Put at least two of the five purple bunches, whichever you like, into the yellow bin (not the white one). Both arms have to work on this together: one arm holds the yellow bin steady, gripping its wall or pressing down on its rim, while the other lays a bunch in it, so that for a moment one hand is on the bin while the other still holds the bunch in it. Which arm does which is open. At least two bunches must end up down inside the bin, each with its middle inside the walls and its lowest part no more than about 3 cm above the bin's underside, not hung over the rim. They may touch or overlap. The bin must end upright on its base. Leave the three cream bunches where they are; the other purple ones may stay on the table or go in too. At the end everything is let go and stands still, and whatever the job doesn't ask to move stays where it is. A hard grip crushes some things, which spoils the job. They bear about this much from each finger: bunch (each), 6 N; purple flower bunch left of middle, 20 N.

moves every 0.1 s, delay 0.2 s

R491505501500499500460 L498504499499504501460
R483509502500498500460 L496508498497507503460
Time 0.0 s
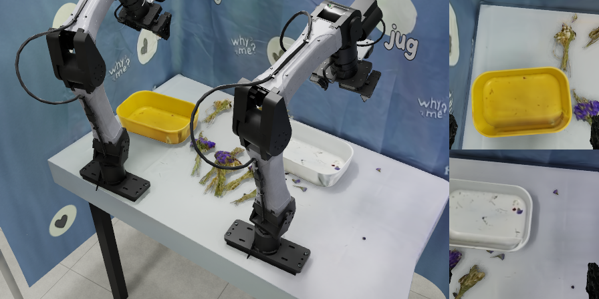C540 R569655487525588540585500447094 L450652558525586545585502448094

R471514504500496500464 L493514496495512504466
R464513504502496499483 L493520494493517505485
R468509503503498498491 L494521491492518505493
R469509504503499498500 L495522489492520506500
R470511505503500498500 L495522488492521506500
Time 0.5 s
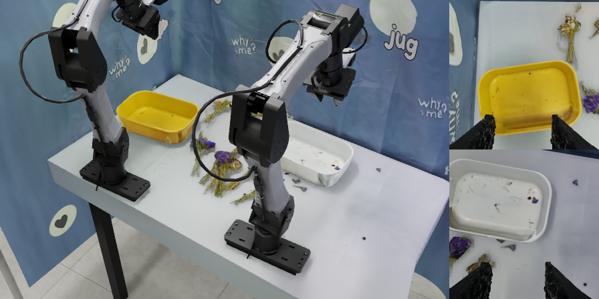C540 R560661488519590538588501453038 L447654559525587542582505443041

R472512505503500498500 L495521488492519506500
R471512504503501498500 L495522488492520506500
R471512505504501498500 L494522488492521506500
R473511505504501498500 L494520488492519506500
R473512505503502499500 L493521488492519506500
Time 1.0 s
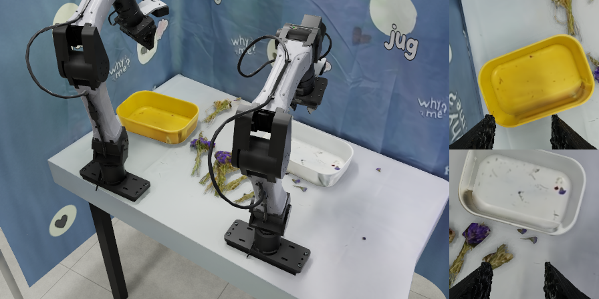C540 R544669489516591538592500462038 L444661557523592531566508425041

R472512506504502499500 L493522487492520507500
R474511506504502499500 L492521486493518506500
R473512505504502499500 L491521487493519507500
R472512506504503499500 L490522487494519508500
R473512506504502499500 L490520488494518508500
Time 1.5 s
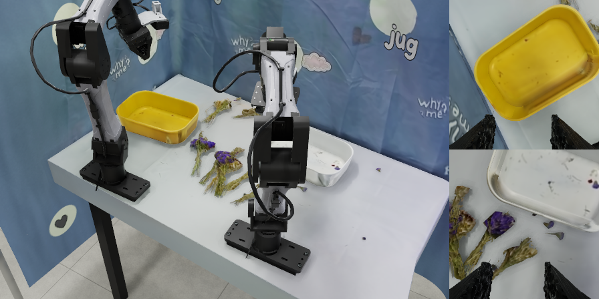C540 R531676491513592538595499469038 L442668556521595522549509414041

R473513506504503499500 L488521489495518510500
R472515508504503499500 L486521490496519510500
R473515508503502500500 L486520491496517510500
R472517509502502500500 L486519493498518510500
R471517509503502500500 L486519494500518510500
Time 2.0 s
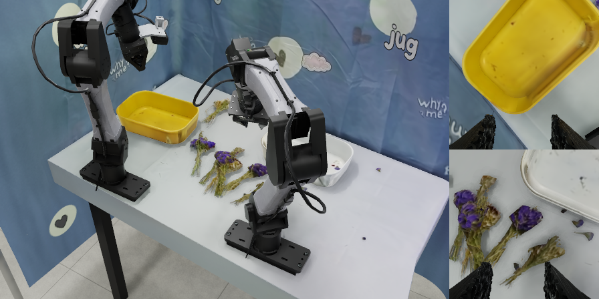C540 R516683492511591539597499475038 L438676553515598513527509404041

R471516508503501500500 L487518494500517509500
R470517509503501500500 L486517493501517510500
R469517510503501500500 L486514494503518510500
R471517509502501499500 L487513493503517509500
R470519509502501499500 L487514493504518509500
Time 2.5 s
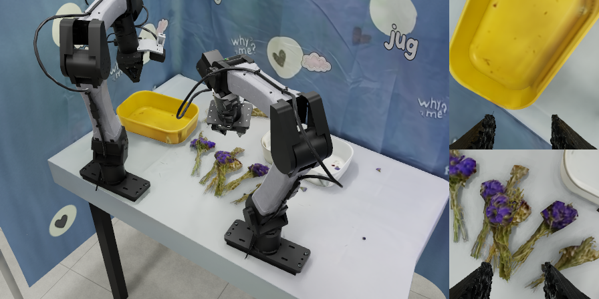C540 R502690493509592539598499480038 L435684551507599509506508401041

R470520510503500500500 L487515494505519509500
R472519509503500500500 L487515494504518509500
R473523510502500500500 L487517495505519509500
R475524512503500500500 L487518496505518509500
R477526512502500499500 L488519495505518509500
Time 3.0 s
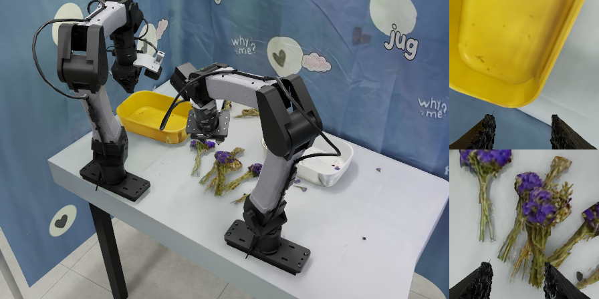C540 R490698495507592539599499485038 L431691550500599511486511402041

R486517509 L490510498505513507500
R491514510503501500500 L492511500505510505500
R496513510504501500500 L493512500504508504500
R497516509503501499500 L493515498503507504500
R499516508 L493513497502506504500
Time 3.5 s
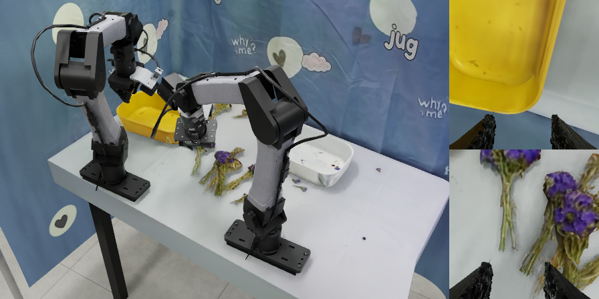C540 R482707499505592539599500487038 L429699548495599516467514407041

R499513508 L493509498503505503500
R500511507 L494507499503504503500
R501510506 L494506498502503503500
R502511505 L494507497502503503500
R502511505 L494507497501503503500
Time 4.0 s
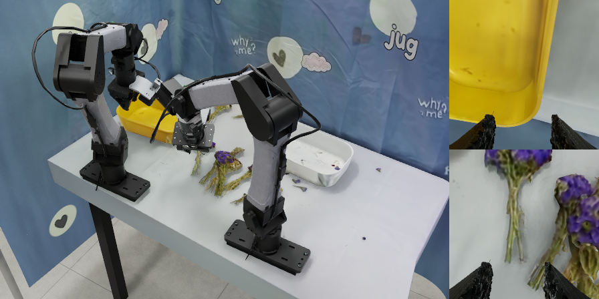C540 R480711501504592540599501487038 L428705548494598518460514409041

R503510504 L494505496501503502500
R503507502 L495502497
R504505501 L495500497
R504504501 L496499496
R505504501500500497500 L496499495
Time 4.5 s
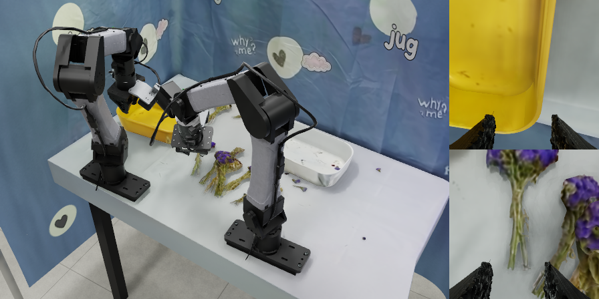C540 R479714502504591541599501487038 L427708548493598520457515411041

R505504500500500497500 L496499495
R505504500500500497500 L496499495
R504502500 L497500496
R502500501 L498501497
L499501497
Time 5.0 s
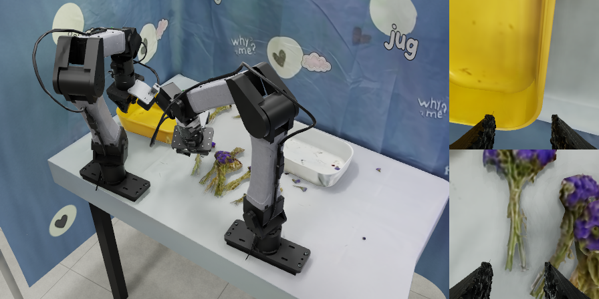C540 R480715502505591540599500487038 L427707548493597521457516411041

L499500498
L500500498
L500500498
L500500498
L500500498
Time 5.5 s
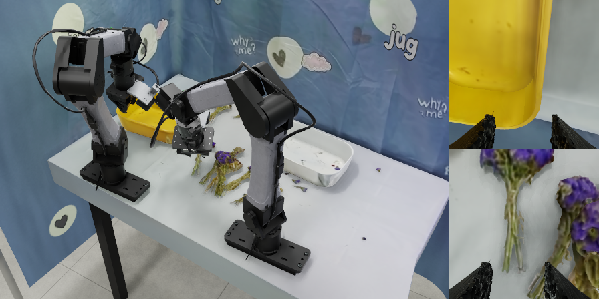C540 R480715502506591541599499487038 L426707548492597521457516411041

hold
hold
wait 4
R496510510500501501500 L498507502
R493519520 L496514502501500500500
R491523526501502502500 L495519503
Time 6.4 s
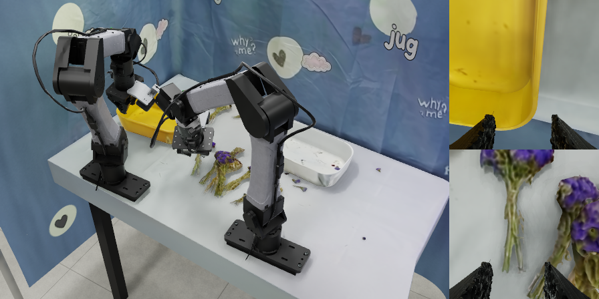C540 R480715502507591541599498487038 L426708547492598520457515411041

R491519526503502503500 L497521506
R489511524505501505500 L500519510504501500500
R489508522505500505500 L501518511504501500500
R492506519504500505500 L501516511504501500500
R494506515503500504500 L501514511503501500500
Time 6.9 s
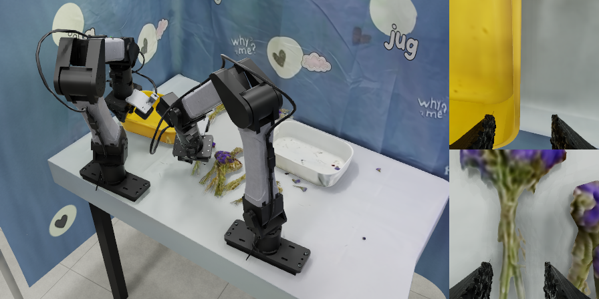C540 R480726507510592538599495485038 L424714545492598518457513410041

R494505513503500504500 L501513510
R494505510502499504500 L501512509
R495507509501499503500 L501512508
R496507508501500503500 L501512507
R497506504 L500510505
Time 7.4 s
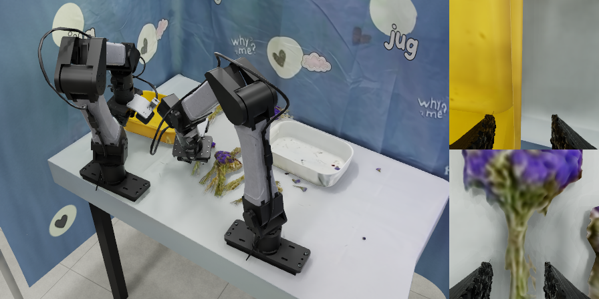C540 R479729511509591540599497485038 L425718546492598519457514411041

R498503501499500502500 L500507504500501500500
R499503500 L500505504
R500503499 L500504505
R500503499 L500504505
R500503499 L501504505
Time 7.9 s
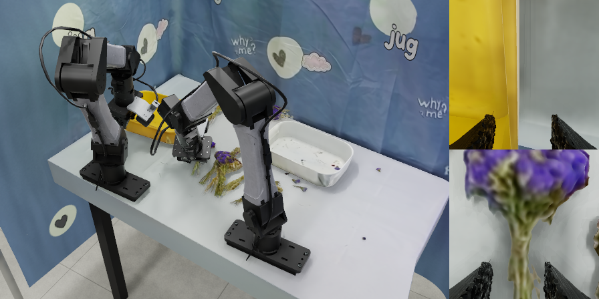C540 R479730512509591541599497485038 L425720546492598519457514411041

R500503499 L501504505
R500503499 L500503505
R499503499 L500502504
R499503499 L500501502
R499503499
R499503498
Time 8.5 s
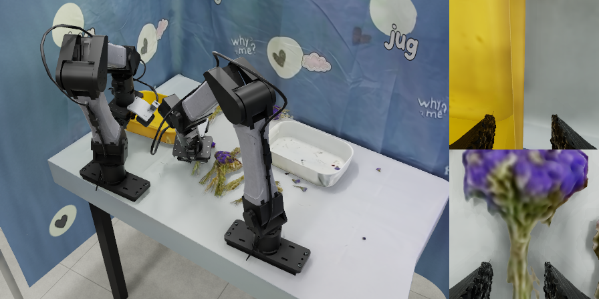C540 R479730513508591541599498485038 L424721547492598520456514411041

R499503498
R499503498
R499502498
R500501499499499500474
R500500499499499500474
R503494497499500499487
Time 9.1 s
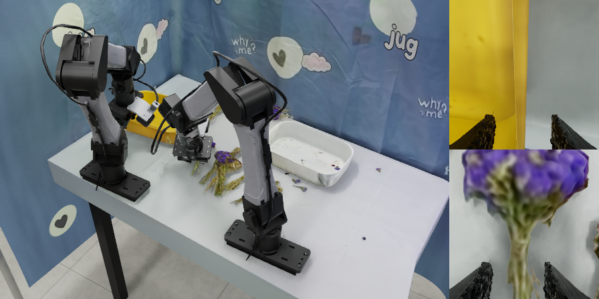C540 R479730513507591541599499485031 L424721547492598520456514411041

R506488495498500497500
R506475495498501497500
R505462496
R503447499
R501435501503501501500
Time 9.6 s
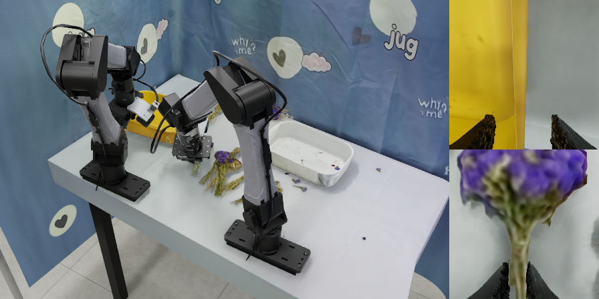C540 R479729512507592538599498486013 L424721547492598520456514411041

R501432502505500502500
R502435501505500502500
R504453498503500500500
R505468496
R506477496
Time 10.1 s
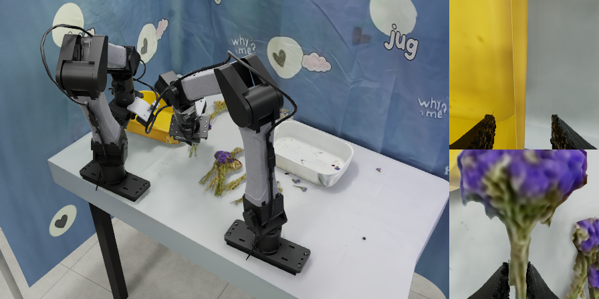C540 R477713514506592539599499486013 L424721547492598520456514411041

R505479497503501500500
R503478500505501501500
R502477501505501502500
R501479502505501502500
R500483503505501501500
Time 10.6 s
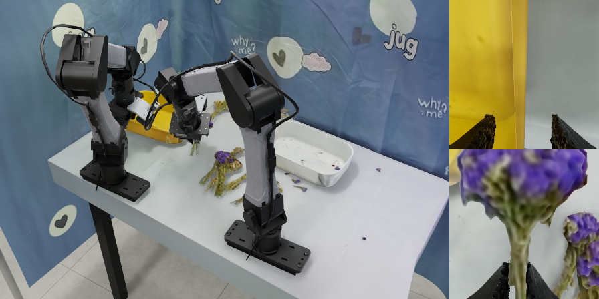C540 R478712512508593536599497486013 L424721547492598520456514411041

R501492502503501500500
R502499501
R502500501
hold
hold
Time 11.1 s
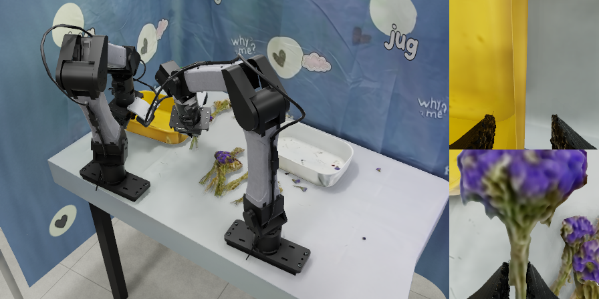C540 R478706513506592540599500486013 L424721547492598520456514411041

R497500507500496500500 L500500500500500500466
R493500513500491500500 L500500500500500500466
R489500524500483500500 L500500500500500500484
R485503531499477500500
R480508535497473500500
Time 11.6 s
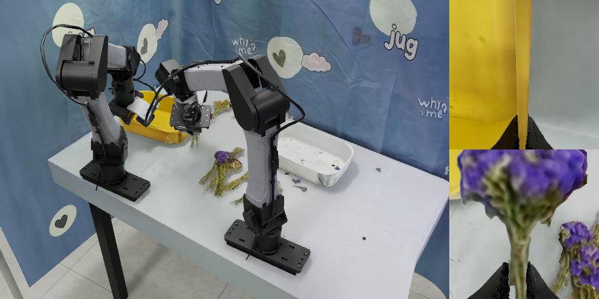C540 R478705514506591541599499488013 L424721547492598520456515411005

R476510537497470501500
R472509537498468503500
R472508538499468503500
R471508538499467504500
R471508538499467504500
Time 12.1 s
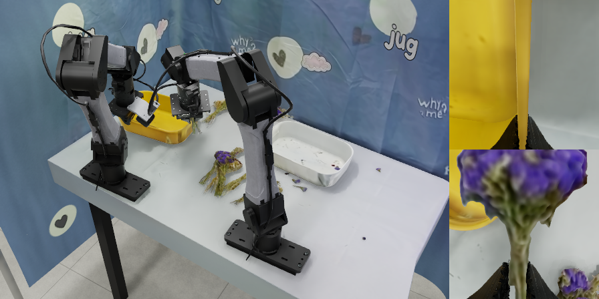C540 R475704527498592540599496516013 L424721547492598520456515411005

R471509537498467504500
R472510534498467503500
R474512530496466502500
R476515526495466502500
R477521525494467502500
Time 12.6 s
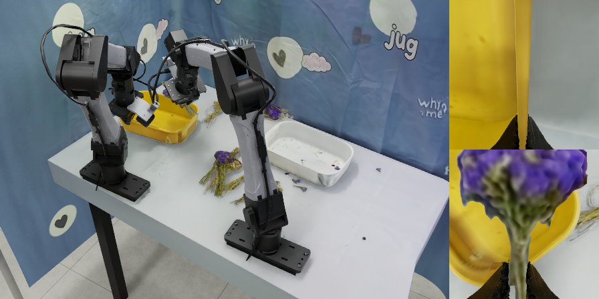C540 R469702542485591540590496544013 L424721547492598520456515411005

R478526524494467502500
R480541517493471502500
R483552511494475502500
R486557504493480502500
R487553502495485503500
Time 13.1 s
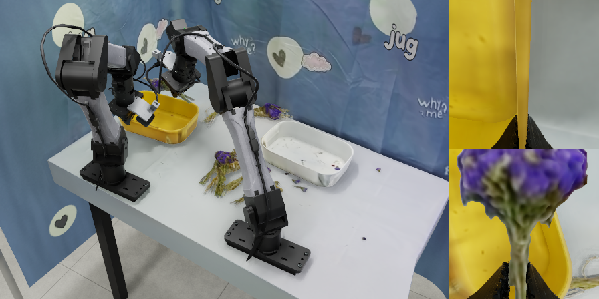C540 R462704558473591532568494573013 L424721547492598520456515411005

R488545503497490505500
R489537503499493506500
R490537502498495506500
R491537501497495506500
R491535501498496506500
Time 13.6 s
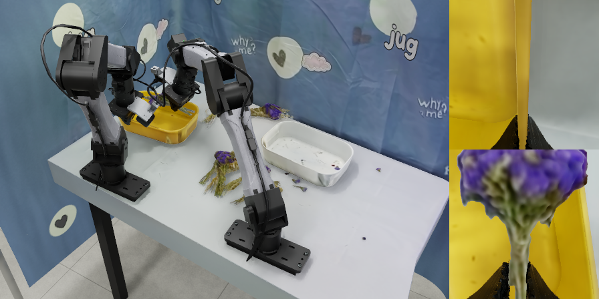C540 R461716558472592526559496580013 L424721547492598520456515411005

R492537500497496505500
R493538499496496505500
R493535500497496505500
R493534499497496505500
R494533496495496504500
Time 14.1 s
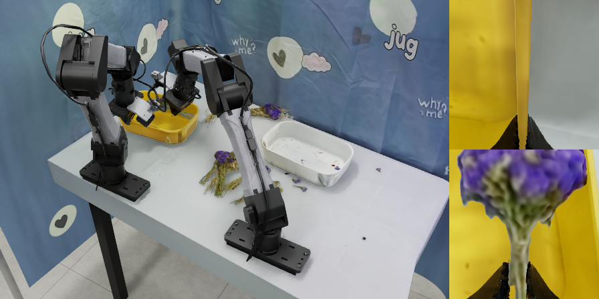C540 R460720558471592527559495581013 L424721547492598520456515411005

R495530495495496504500
R494529496495497504500
R494528496495497504500
R494528496495497505500
R494528496495497505500
R494528496495497505500
R496525495495497504500
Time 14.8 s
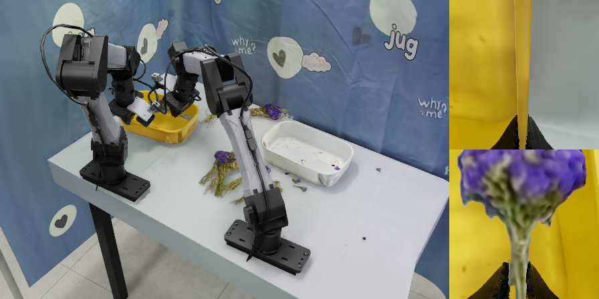C540 R460722558471592526559495581013 L424721547492598520456515411005

R496516496497497503500
R496503499499498502500
R498498500
R499498500
hold
